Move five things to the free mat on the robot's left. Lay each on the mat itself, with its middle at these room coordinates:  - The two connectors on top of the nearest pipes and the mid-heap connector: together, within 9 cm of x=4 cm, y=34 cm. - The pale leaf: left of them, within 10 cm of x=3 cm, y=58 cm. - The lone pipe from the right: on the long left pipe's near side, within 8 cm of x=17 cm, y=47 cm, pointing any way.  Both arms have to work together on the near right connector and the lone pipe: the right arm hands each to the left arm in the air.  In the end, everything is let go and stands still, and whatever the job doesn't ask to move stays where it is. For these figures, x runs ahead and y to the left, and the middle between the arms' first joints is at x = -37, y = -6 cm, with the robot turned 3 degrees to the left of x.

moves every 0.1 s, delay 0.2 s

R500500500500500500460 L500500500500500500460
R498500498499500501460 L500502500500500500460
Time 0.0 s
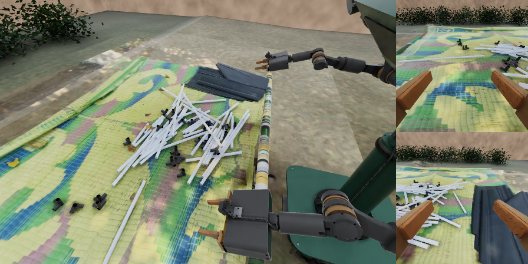C540 R582600514410532529530498595072e720591470 L507619313412539527529501596072e645600272

R498500498499500501460 L500502500500500499467
R499500499499500500472 L500501500500500499478
R499500499499499500483 L500500501500500500490
R499500499500499500494
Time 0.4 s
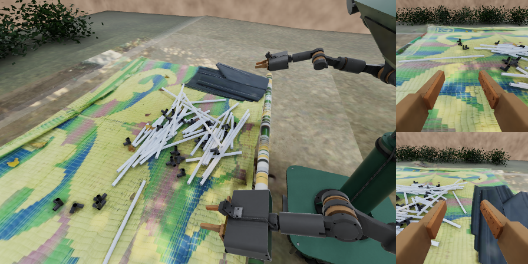C540 R582600514410532529530498595035e720591469 L507619312412539526529501596038e645600272

hold
hold
hold
hold
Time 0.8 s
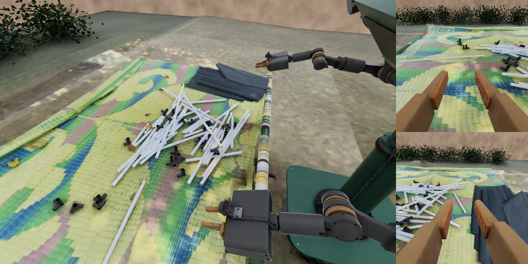C540 R582600514410532529530498595025e720591471 L507619312412539526529501596032e645600272

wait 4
R500501500e500500499
R502505501e503499503
R505511503499499498500e506496509
R508517504499498495500e509495516
R511519507500498495500e512492521
R514524509500498494500e515488526
R518528512500498492500e517485531
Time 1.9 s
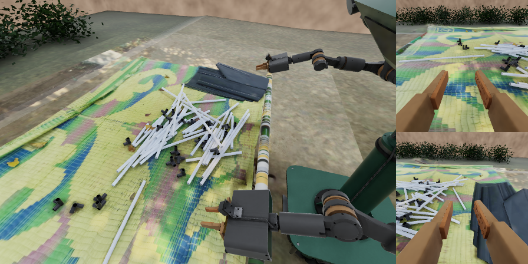C540 R583604515410535527528498596025e722590474 L507619312412539526529501596032e645600272

R521531515500497491500e518482535
R525533519499497490500e518477539
R530534523499498489500e518473543
R533533527500498488500e516468546
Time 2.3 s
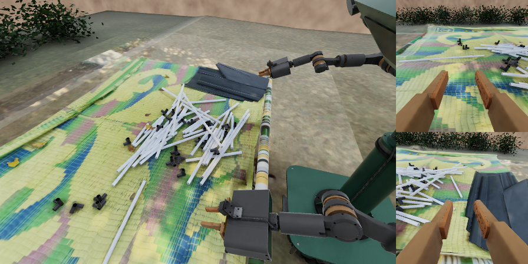C540 R592617520414546523524496597025e730582489 L507619312412539526529501596032e645600272

R536532532500498487500e514463549
R539530538501499487500e510458551
R541526544501499486500e506453552
R542521549501500485500e500449553
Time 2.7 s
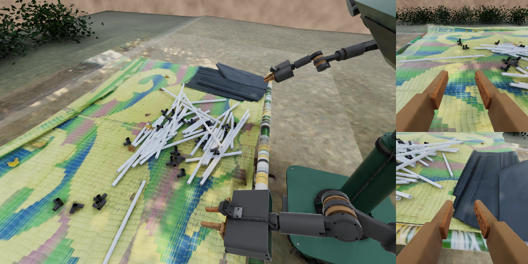C540 R604630530422559521522494597025e736571506 L507619312412539526529501596032e645600272

R540514555502501486500e494445553
R537508559503500486500e486442552
R533501563504501486500e478440551
R527493566505502487500e470439549
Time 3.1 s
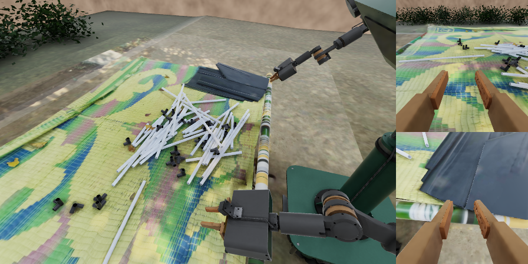C540 R623639554438575522521489597025e734546531 L507619312412539526529501596032e645600272

R519486567505501487500e461438545
R508479567506501488500e452440541
R496473565506501490500e444442535
R484469561507501491500e437446530
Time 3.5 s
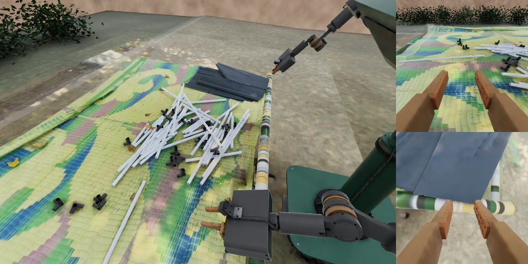C540 R633636581454584529521479595025e720521550 L507619312412539526529501596032e645600272

R471466556507501492500e430450523
R457465548507500494500e424455516
R445466538507499495500e419462509
R432467528506498497500e416468501
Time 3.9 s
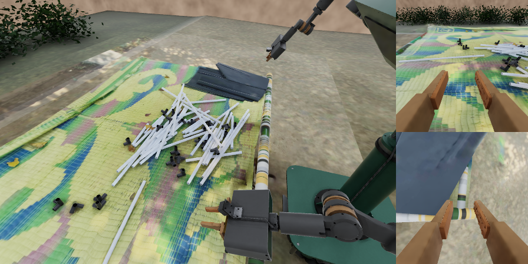C540 R624623606465586538521468592025e693499562 L507619312412539526529501596032e645600272

R421471515505497498500e415475494
R413476501505496499500e414482487
R407483486503495501500e416489480
R404489473501495502500e419496473
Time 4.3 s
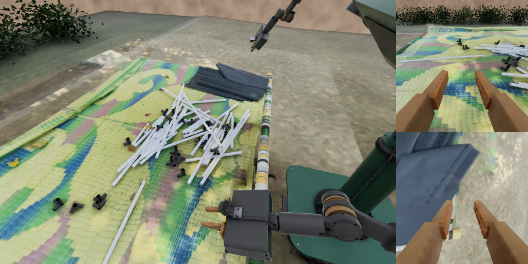C540 R600611616468584543519461590025e663487563 L507619312412539526529501596032e645600272

R403495459500495502500e422501467
R404501445499494503500e427507462
R408508432498493503500e434512459
R414513422496494503500e439515455
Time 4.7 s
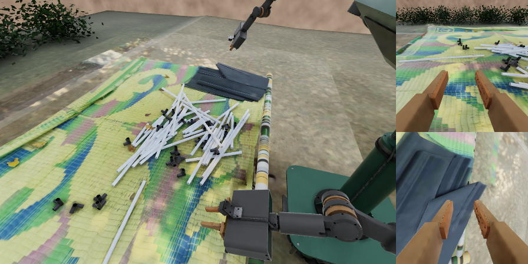C540 R555606603462582542515460591025e624485549 L507619312412539526529501596032e645600272

R421517412494494503500e445517452
R430519405493494503500e452519451
R439521401492494502500e459520450
R449522399491494502500e466520451
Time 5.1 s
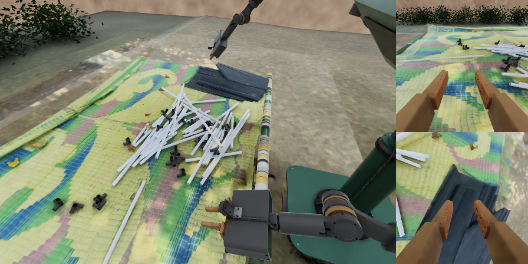C540 R520612569455583533510468594025e600491530 L507619312412539526529501596032e645600272

R458521399491495502500e472520454
R467521400491495501500e477519455
R475518405491495500500e482518459
R482516412491496500500e486516463
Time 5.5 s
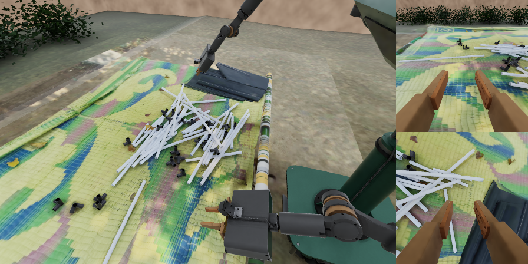C540 R501620532451585520505479598025e586498511 L507619312412539526529501596032e645600272

R487513421493497500500e490514466
R492511430493498500500e492512470
R495508441494497500500e495509475
R498507453495498499500e496507480
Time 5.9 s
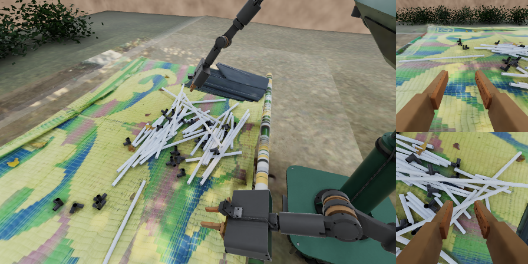C540 R493627492450586506500493600025e580505494 L507619312412539526529501596032e645600272

R499505467497499500500e498505486
R499502481e499503493
R500501493e500501498
hold
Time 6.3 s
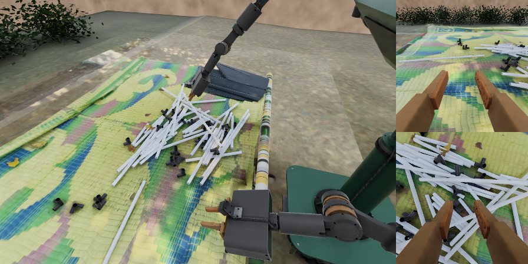C540 R492629474450587500498499600025e578508486 L507619312412539526529501596032e645600272

hold
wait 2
R499501499e500502502
R499506498e499507501
R497511498499501500500e499513498
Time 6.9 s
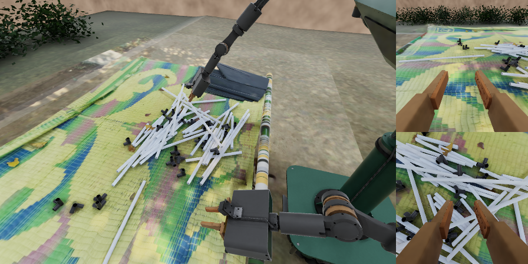C540 R492630473450586499497499600025e578509485 L507619312412539526529501596032e645600272

R497517497499502500500e498518495
R497522495500503500500e499524494
R496525494501503501500e499528493
R496526494501504502500e500530492
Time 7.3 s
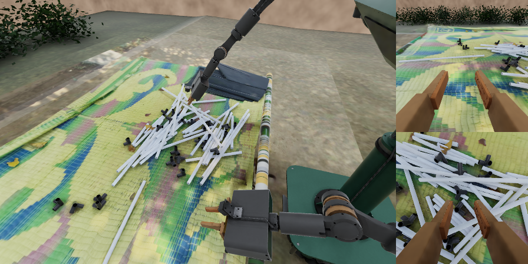C540 R490634472449586499499500600025e578513485 L507619312412539526529501596032e645600272

R497527494500504502500e501531491
R497527494500504502500e503532491
R498526494501505502500e504532490
R497523494501504503500e505530490
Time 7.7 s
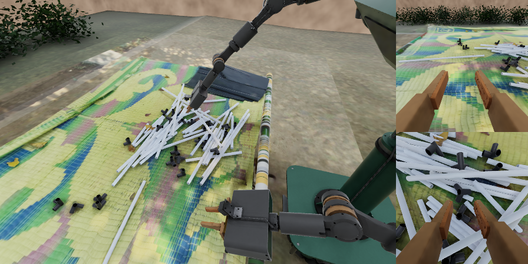C540 R489646470447585504506499600025e578527481 L507619312412539526529501596032e645600272

R497520494500504503500e506527491
R499517495500504503500e506523492
R499514496500503503500e505519493
R499510497500502502500e504514495
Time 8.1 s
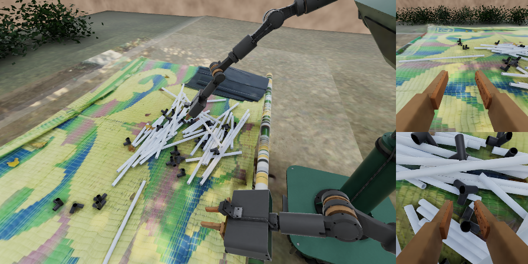C540 R487655468444583508513499599025e580539477 L507619312412539526529501596032e645600272

R500505498e502508497
R500502499e501503500
hold
hold
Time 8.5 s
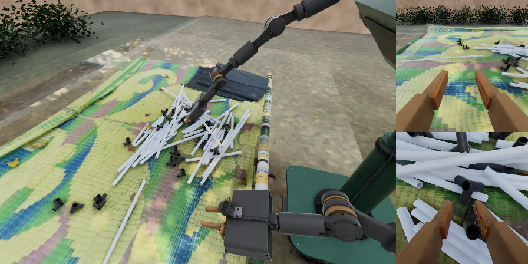C540 R487658467442581510516500599025e582544475 L507619312412539526529501596032e645600272

hold
hold
R499501500499501500500
R499502501
R499502501499500499500
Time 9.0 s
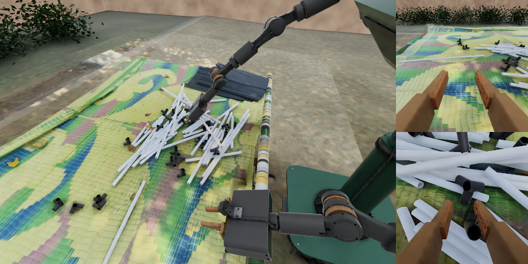C540 R487658466442581509516500599025e582545475 L507619312412539526529501596032e645600272

R498502501
R498503501498501499500
R499504501
R499503501498501499500
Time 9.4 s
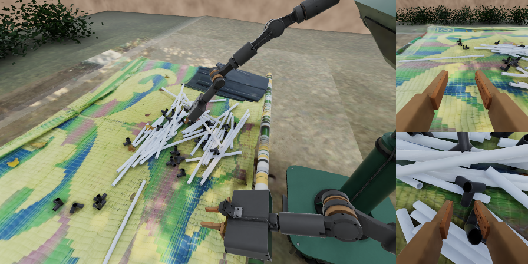C540 R486659467443582508516501599025e582547476 L507619312412539526529501596032e645600272

R499502500
R498502501
R498503501
R499503501
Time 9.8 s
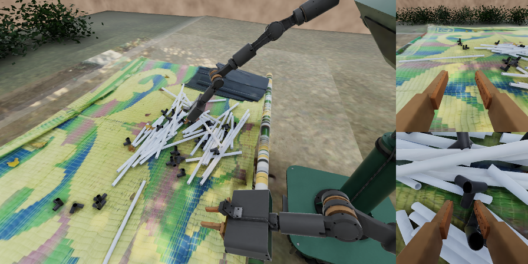C540 R486660467444583507516502599025e583549476 L507619312412539526529501596032e645600272

R499503501
R499503501
R499502501
R498502501
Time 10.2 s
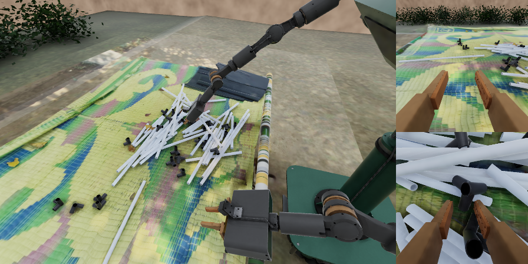C540 R485661468444583507517502599025e584552476 L507619312412539526529501596032e645600272

R498503500
R499503500
R499502501
R499502501
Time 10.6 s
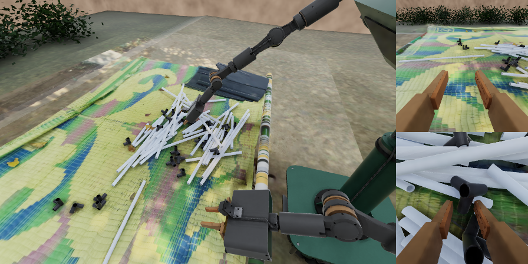C540 R484662468444583508517502599025e585555475 L507619312412539526529501596032e645600272

R499503500
R500503501
hold
R500500500
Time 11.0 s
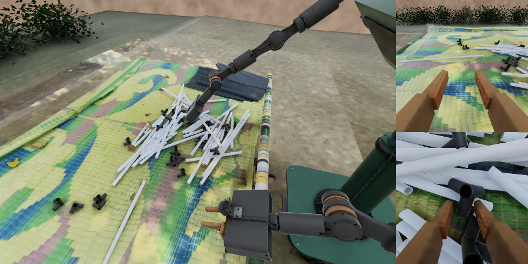C540 R483662468444582508517502599025e586558474 L507619312412539526529501596032e645600272

hold
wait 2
R500500501500500500486
R500500502500500500486
R502493501500500500492
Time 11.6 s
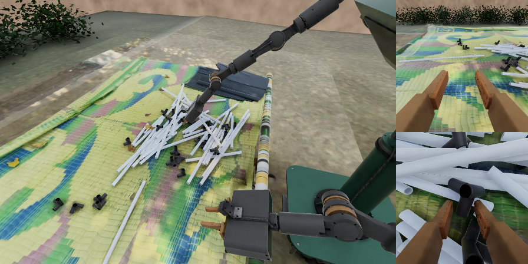C540 R483662468444582508517502599021e586557474 L507619312412539526529501596032e645600272

R504486500500500500493
R513471500501499500494
R521458499501499500495
R524452500502499500495
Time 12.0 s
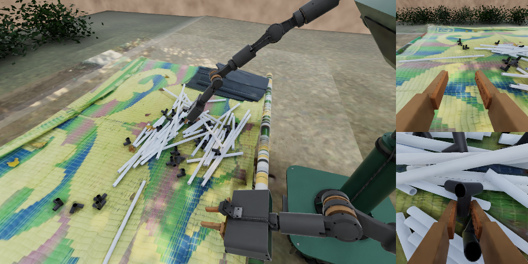C540 R486659467444583507518504598015e583547476 L507619312412539526529501596032e645600272

R526453498
R515472499501499500505
R503491500
hold
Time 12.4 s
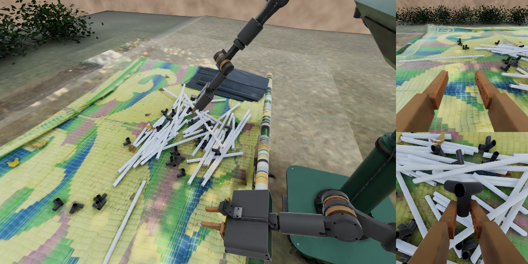C540 R496643466444583507517503598015e578519473 L507619312412539526529501596032e645600272

hold
hold
R497499499500499501500e500500500
R493497497501495503500e500501500
R487494493502491506500e500502500
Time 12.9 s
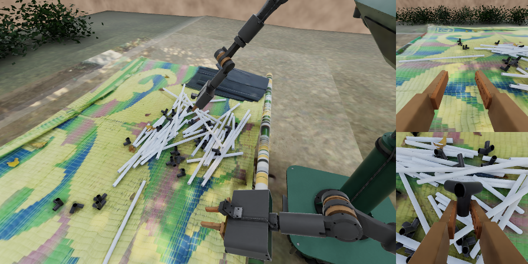C540 R496640466444583507517503599015e578516472 L507619312412539526529501596032e645600272

R482490488502487509500e500503500
R480488483502482511500e500504501
R480486477502479512500e500505501
R482483471503476514500e500506500
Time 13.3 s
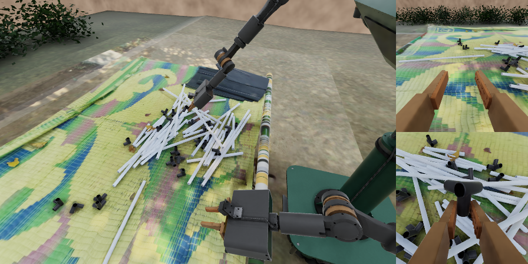C540 R490637462435576499500502600015e578517472 L507619312412539526529501596032e645600272

R488482465503473514500e500506500
R496483460502471514500e500507500
R504483456501470514500e500508500
R515485456501469513500e500507500
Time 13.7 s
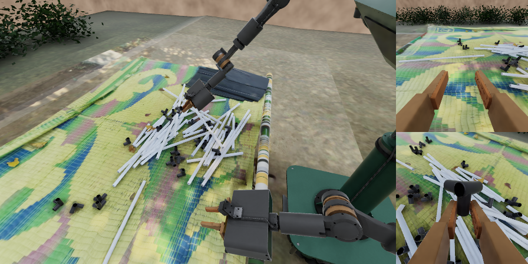C540 R484629447426561473462494592015e578519472 L507619312412539526529501596032e645600272

R524486456500468512500e501507500
R533488459500469511500e501507500
R540490463499470509500e501506500
R543492469498471507500e501507500
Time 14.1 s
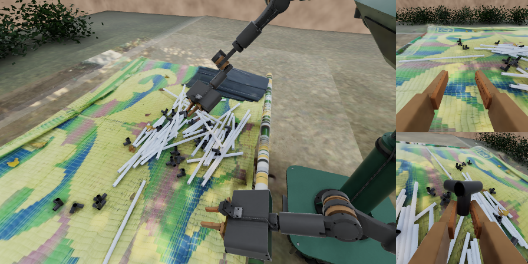C540 R492622428436547439426483564015e578522472 L507619312412539526529501596032e645600272

R545493476498474506500e501507500
R544494482498477505500e501505500
R540495487497480504500e501506500
R534497492498483502500e501506500
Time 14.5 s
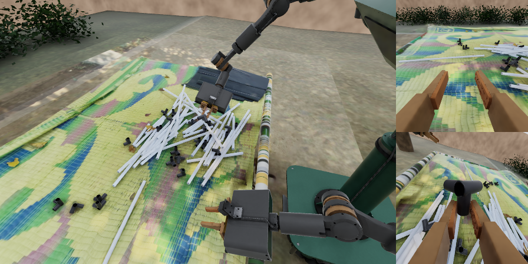C540 R509619416459540418409476533014e579525472 L507619312412539526529501596032e645600272

R525498496499488501500e500503500
R514498498499494501500e500502500
R505500499e500501500
hold
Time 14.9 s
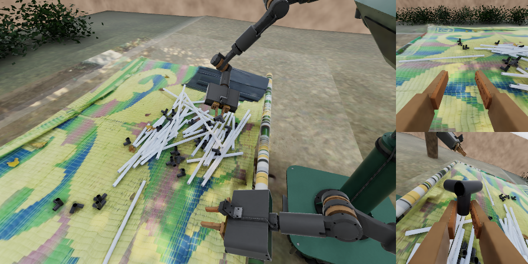C540 R524617413480536409404473510014e579526473 L507619312412539526529501596032e645600272

hold
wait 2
L498500511503502499500e495502501
L494499543508507498500e479509502
L493494583514515496500e459516503
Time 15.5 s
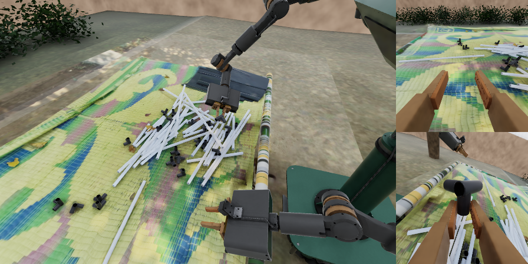C540 R525617412482535408404473509014e579526473 L507619313412539527530500595032e643601272

L499488615517523493500e441519504
L512482629515529492500e429517506
L529478628512532492500e425511507
L544481613507532492500e426505507
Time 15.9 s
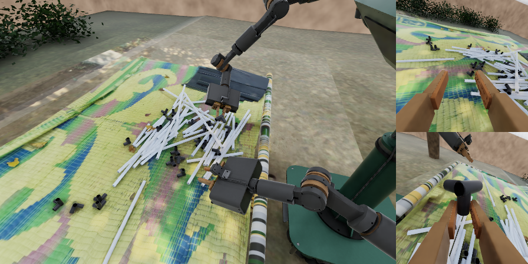C540 R525617412482535408404473509014e579526473 L507617352427538557552477582032e626606274

L550487589502529494500e434499507
L545493560499523496500e449496506
L528498532498514498500e469496504
L509499511499505500500e487498502
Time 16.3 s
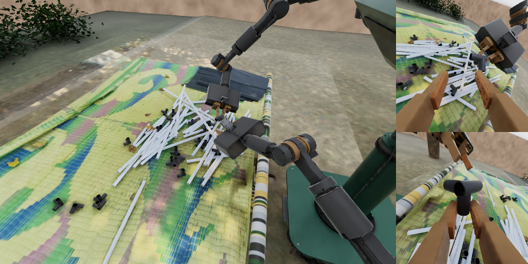C540 R525617412482535408404473509014e579526473 L526611396464539585578463550032e599608276

L501499502
hold
hold
hold
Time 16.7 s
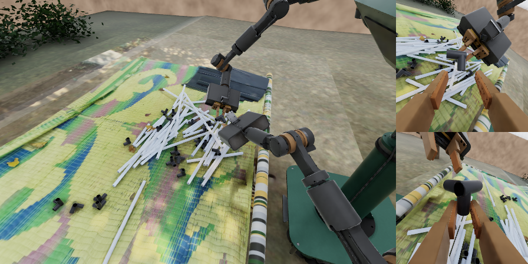C540 R525617412482535408404473509014e579526473 L531611401471540587582463544032e592608278

L497505508499501499500e494500507
L492514524498501498500e486499522
L491513527498501498500e486499525
L496504514e493499514
L498500504
L500500500
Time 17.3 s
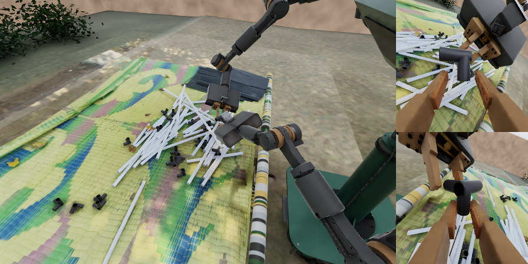C540 R525617412482535408404473509014e579526473 L528616408474543586581462544032e588607284

hold
hold
L500500500500500500477
L500500500500500500477
L500500500500500500486
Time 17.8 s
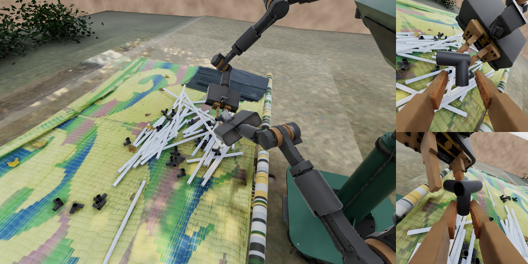C540 R525617412482535408404473509014e579526473 L528616409474543586581462544032e588607284

L500500500500500500495
hold
hold
L500500500500500500505
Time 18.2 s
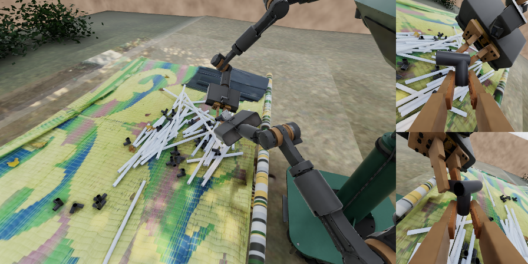C540 R525617412482535408404473509014e579526473 L528616409474543586582462544014e588607284

hold
hold
hold
R500500500500500500514
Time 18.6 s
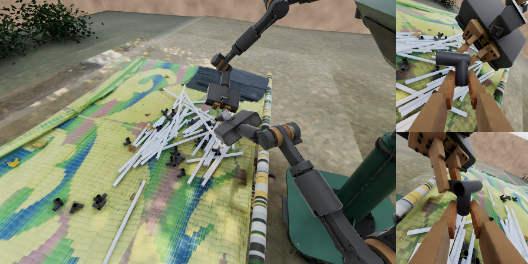C540 R525617412482535408404473509014e579526473 L528616409474543586582462544014e588607284

R500500500500500500512
R500500500500500500506
hold
hold
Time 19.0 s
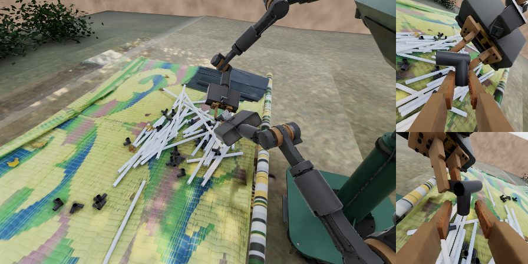C540 R525617412482535408404473509027e579526473 L528616409474543586582462544014e588607284

hold
R501498505
R502496510
R502496511
R501497507
R502481511500500500495
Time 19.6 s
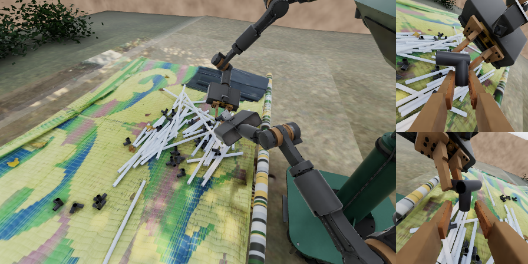C540 R526617414482535408404473509027e579526473 L528616409474543586582462544014e588607284

R503464517500500500495
R500475512
R499493503
hold
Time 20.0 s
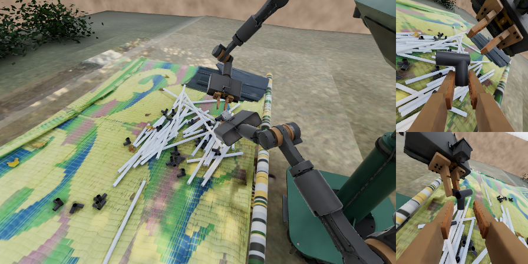C540 R527609419482535408404473508023e578517475 L528616409474543586582462544014e588607284

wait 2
L498506494497499502500e503501499
L493523477490499507500e507501491
L487543455481499512500e513501480
L483557432473500517500e518500471
